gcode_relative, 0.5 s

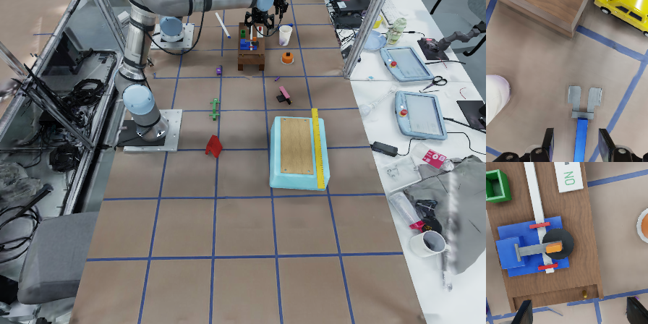R 521 101 190, -2 -1 -100, 99 -16 -2, 88. L 662 420 106, 1 -4 -100, -43 90 -4, 46. Camera 434 -1117 997, 0 49 -87, 100 -1 -1

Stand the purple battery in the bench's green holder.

T1 G91 G1 X-45.4 Y-132.2 Z-15.1 A-2.8 B1.9 C-21.9 S87.2
T2 G91 G1 X-86.9 Y-79.4 Z46.7 A-8.6 B1.8 C17.1 S46.5
